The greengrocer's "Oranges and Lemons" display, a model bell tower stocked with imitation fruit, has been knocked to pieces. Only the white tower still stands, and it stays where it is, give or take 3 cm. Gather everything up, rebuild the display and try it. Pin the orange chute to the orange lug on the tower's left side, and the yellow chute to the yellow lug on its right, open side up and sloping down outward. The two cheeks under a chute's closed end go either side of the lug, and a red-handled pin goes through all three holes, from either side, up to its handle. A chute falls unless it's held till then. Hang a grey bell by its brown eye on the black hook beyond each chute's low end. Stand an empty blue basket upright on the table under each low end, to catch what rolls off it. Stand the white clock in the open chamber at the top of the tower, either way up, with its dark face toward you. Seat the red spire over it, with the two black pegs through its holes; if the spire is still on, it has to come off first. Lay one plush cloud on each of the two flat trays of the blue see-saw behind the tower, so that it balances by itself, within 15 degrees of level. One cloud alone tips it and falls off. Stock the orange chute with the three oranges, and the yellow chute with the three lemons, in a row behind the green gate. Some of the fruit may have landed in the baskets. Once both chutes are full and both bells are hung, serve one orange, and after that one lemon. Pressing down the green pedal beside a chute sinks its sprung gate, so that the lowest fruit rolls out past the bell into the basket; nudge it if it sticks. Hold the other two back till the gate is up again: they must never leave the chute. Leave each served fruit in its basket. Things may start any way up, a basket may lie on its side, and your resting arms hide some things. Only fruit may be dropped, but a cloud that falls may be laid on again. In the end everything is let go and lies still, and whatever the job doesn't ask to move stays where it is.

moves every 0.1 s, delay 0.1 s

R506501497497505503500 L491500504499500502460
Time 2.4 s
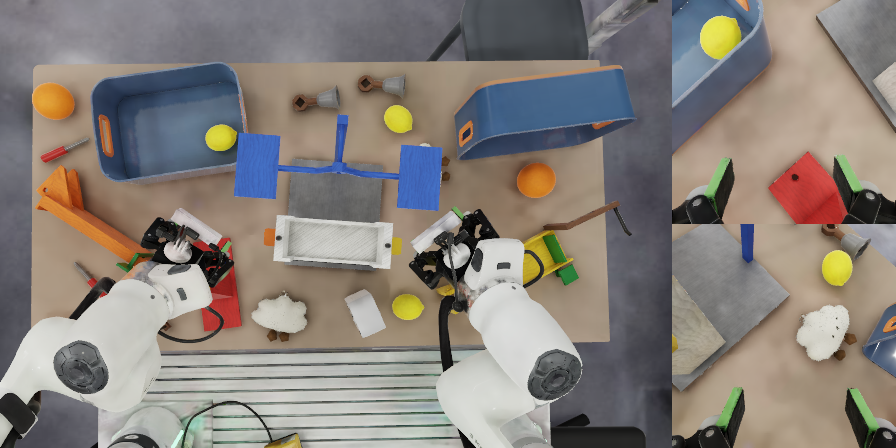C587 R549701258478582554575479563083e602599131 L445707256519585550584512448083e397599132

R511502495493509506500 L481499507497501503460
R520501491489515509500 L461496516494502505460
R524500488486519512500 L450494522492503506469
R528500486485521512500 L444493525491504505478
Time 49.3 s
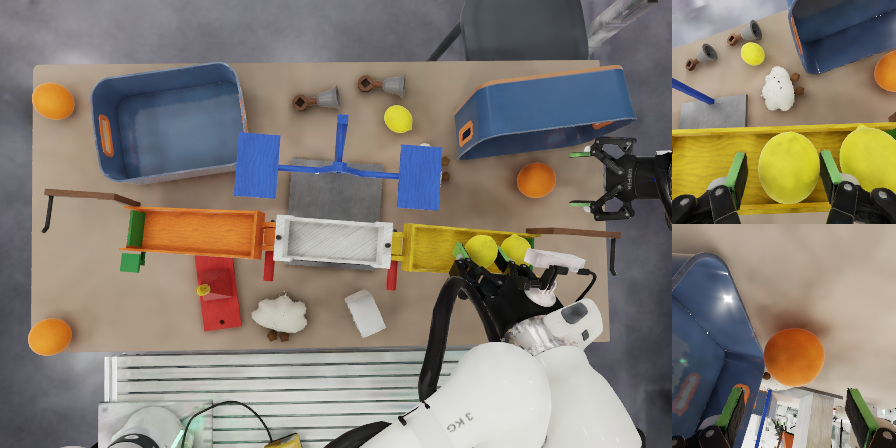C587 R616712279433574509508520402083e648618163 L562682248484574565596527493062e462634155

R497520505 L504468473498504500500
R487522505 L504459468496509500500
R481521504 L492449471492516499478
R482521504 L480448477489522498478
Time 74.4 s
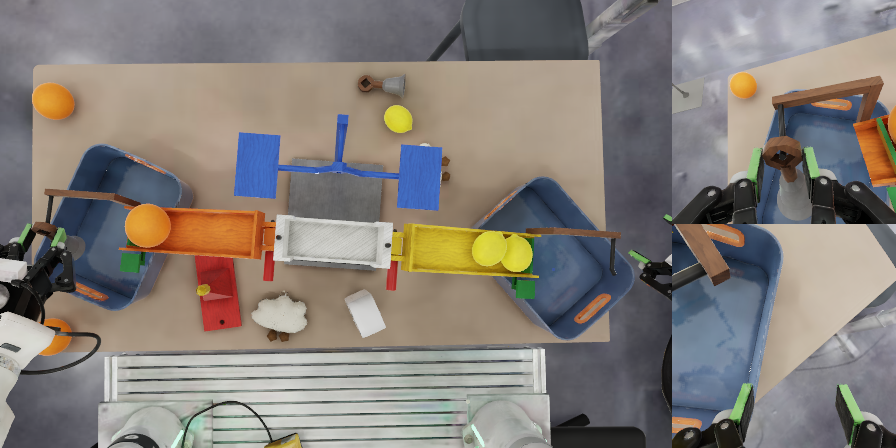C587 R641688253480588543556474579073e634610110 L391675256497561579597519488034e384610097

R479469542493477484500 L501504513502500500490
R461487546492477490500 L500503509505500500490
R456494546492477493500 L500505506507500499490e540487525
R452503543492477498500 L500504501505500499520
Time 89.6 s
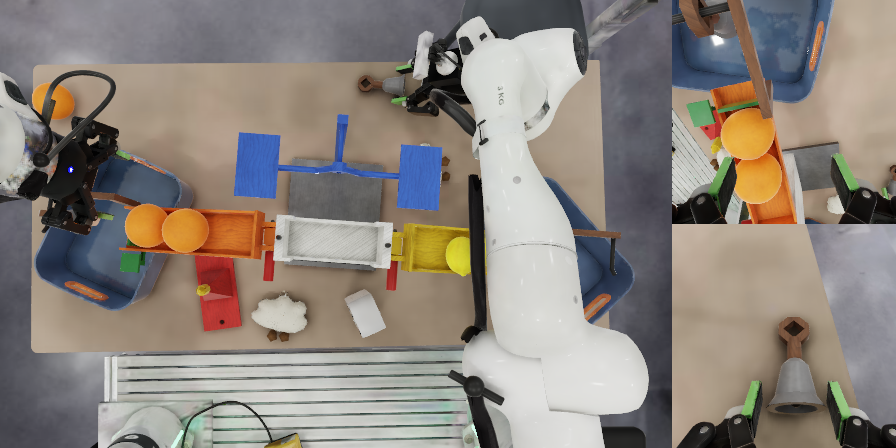C587 R537727330431572510514500599052e575649207 L421665272510599494528503596080e401603158

R501499500499500500460 L454517541502518501500
R500499500500500500460 L456518541502517501500
R499500500500500500460 L457520539502516500500
L457521539502516500500
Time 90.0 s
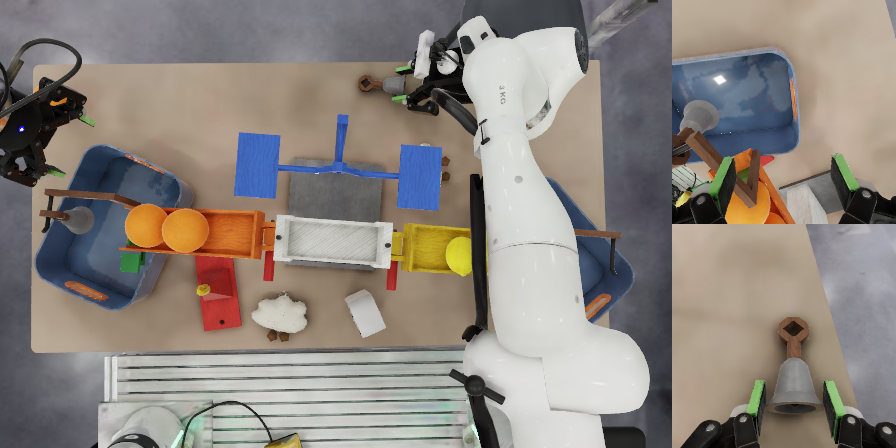C587 R537727330431572510514500599049e575649207 L402672288508600494552501585080e403609173

L457523539502517501500
L459525540502517502500
L460528538502518502500
L460530537501518501500
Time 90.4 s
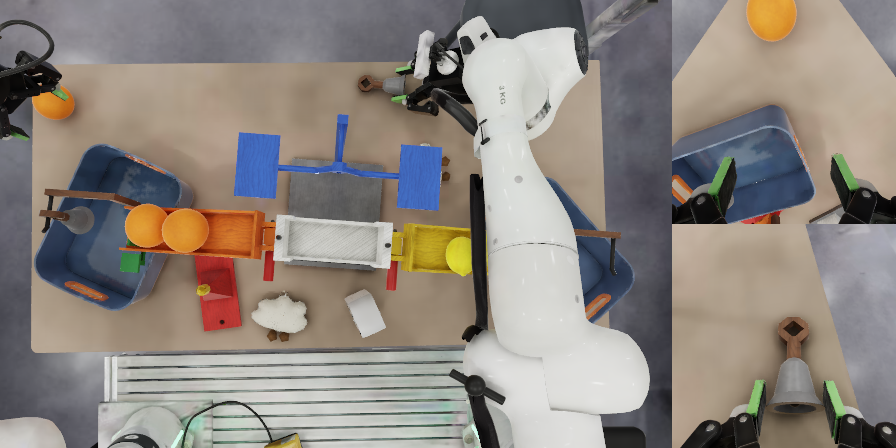C587 R537727330431572510514500599049e575649207 L384683303505600496572499570080e400619189

L462534535501520501500
L464537535502522501500
L473538527503522502500
L480536521503522503500
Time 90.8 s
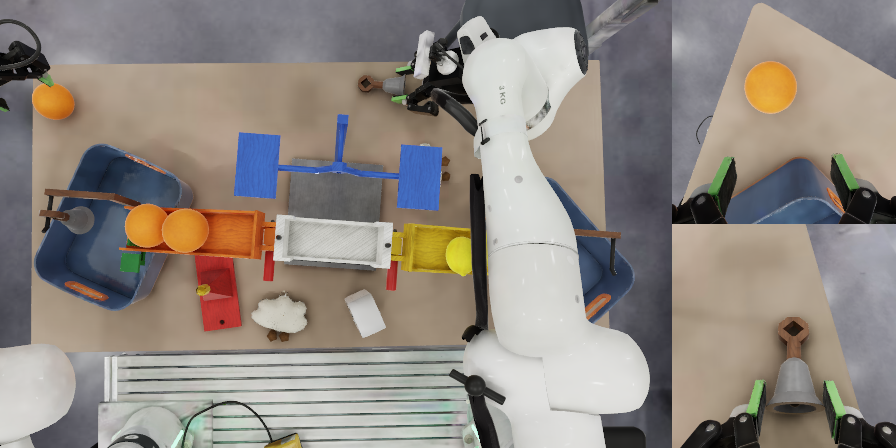C587 R537727330431572510514500599049e575649207 L368698317503600497589499545080e394634202

L491526511502516503500
L495516507502509502500
L498505502501504501500
hold
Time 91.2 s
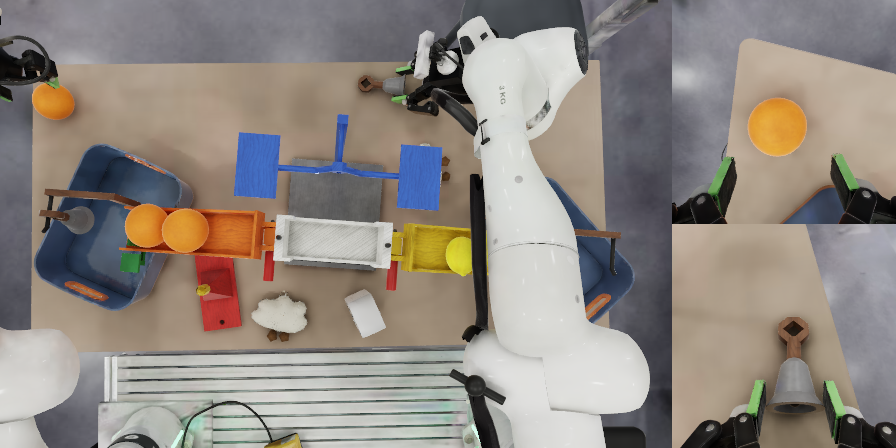C587 R537727330431572510514500599049e575649207 L364708321500600499596500526080e392639205

hold
hold
hold
hold
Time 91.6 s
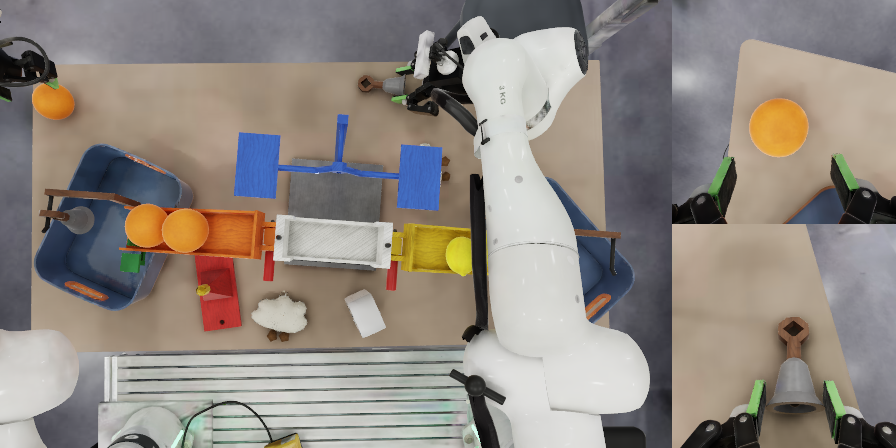C587 R537727330431572510514500599049e575649207 L364708321500600500597500526080e392639205

hold
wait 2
R505492499 L498509500
R509484497 L495518500
R526483492500502500490 L496527501
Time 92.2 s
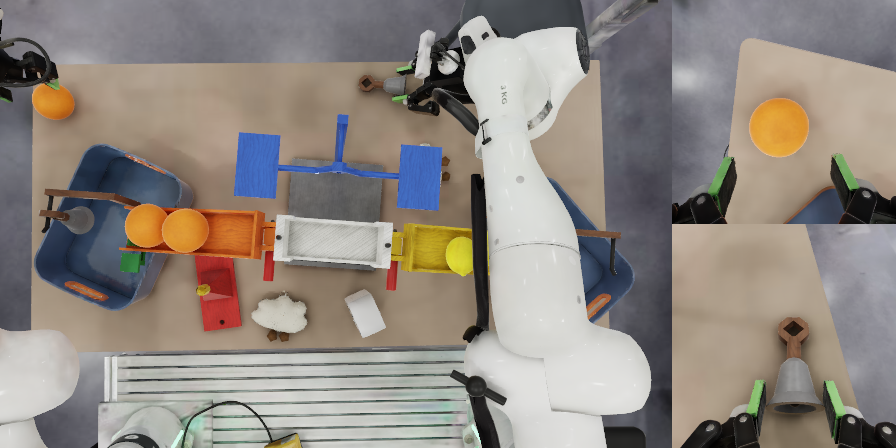C587 R538725330431572510514500599049e576648206 L363710321500600499597500526080e392639205

R539490487 L498529501
R551499483500504500490 L501527501
R553499482500504500490 L501527501
R555499481500505500490 L500523502
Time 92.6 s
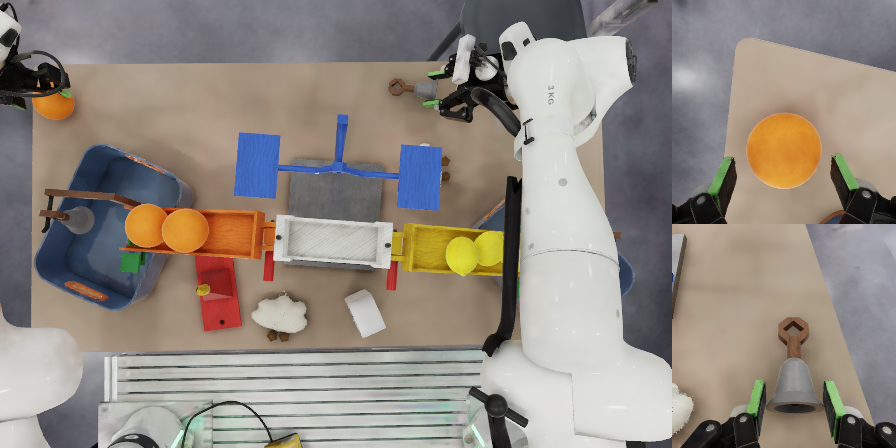C587 R555721325431572512518501598049e580639203 L362721321499600499597501526080e393640206

R555499481500505500490e519478490 L500518502
R555500482500504500490e521480492 L500508501501501499460
R555500483501504500490 L501502501501501499460
R555500483500504500490 L500500501501500500460
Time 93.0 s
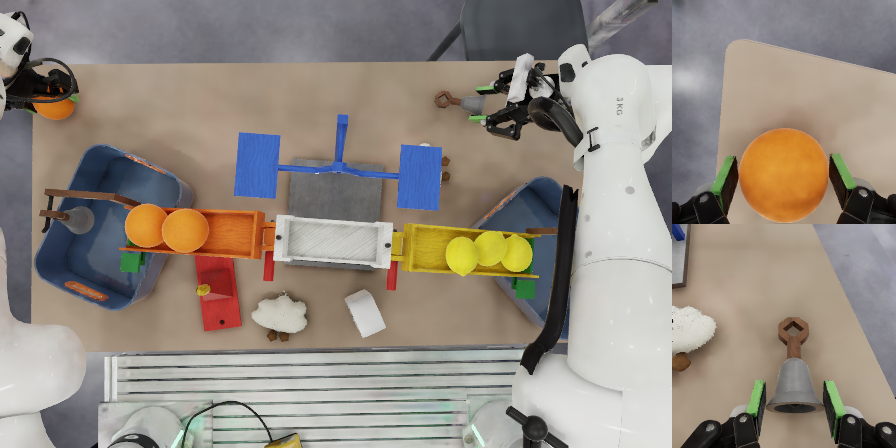C587 R578721317432572517525500597049e587631199 L362727321500600499597501525073e393642207

R554501482500505500490 L500501500500500500460
R554499483500505500490 L500501500500500500460
R555499483500504500490 L500501500500500500460
R555499483500504500490e523493496 L500501500500500500460
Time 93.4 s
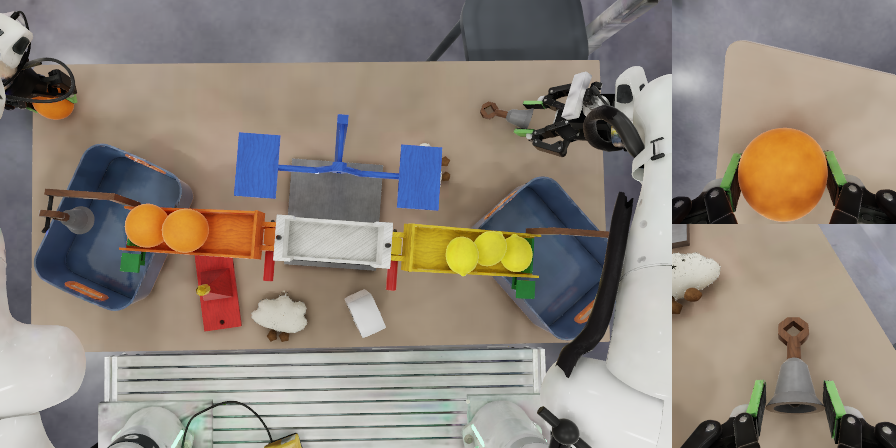C587 R602721310434572522532500595049e594627198 L362727321500600500597500525067e393641207

R555499484500504500490e525494496
R552500484501504500490
R549502485500504500490
R534508489
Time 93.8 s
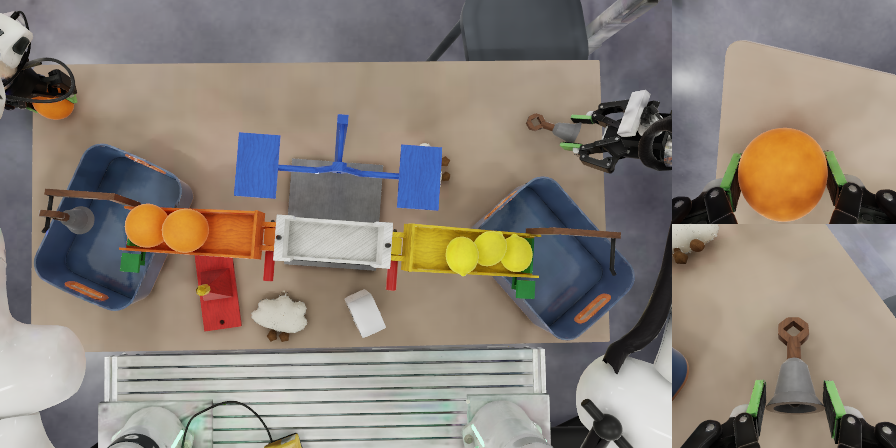C587 R624721303435572526537500593049e603625197 L362727321500600500597500525067e393641207

R524511494
R513513498
R509512500
R504506501501501500517
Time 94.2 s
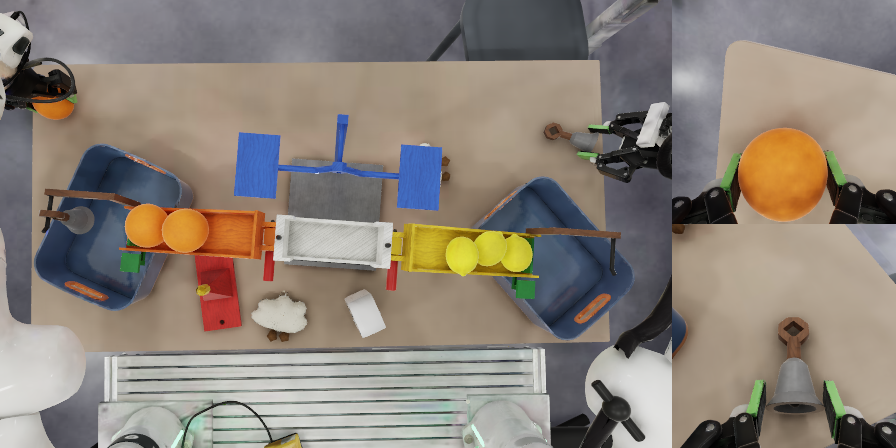C587 R633725300436572526538501592049e606627198 L362727321500600500597500525067e393641207

R502502502501501500517
R501500502500501500517
R500500501500501500511
R501500501
